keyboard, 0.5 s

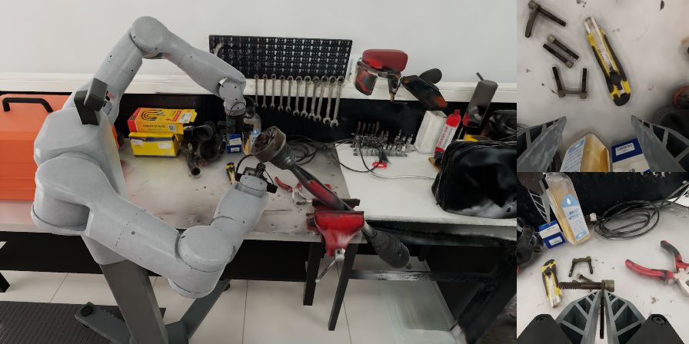R 4 691 905, 13 45 88, 94 22 -25, 3. L -86 670 1110, 2 100 9, -98 0 21, 60. Camera 808, 0 59 81, 100 0 0

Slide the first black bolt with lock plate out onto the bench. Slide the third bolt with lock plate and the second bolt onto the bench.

R> d11 f39 w62 k6 q1 l4 x3 L> x1
